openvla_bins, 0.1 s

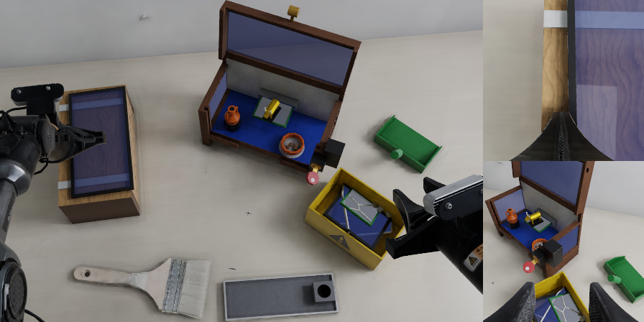R 234 43 734, -33 -51 79, 93 -33 17, 41. L -311 -28 962, -7 2 100, 99 -12 7, 0. Camera 950, 0 -45 -89

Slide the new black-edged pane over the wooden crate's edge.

128 128 128 128 128 128 105 130 128 128 128 128 128 0
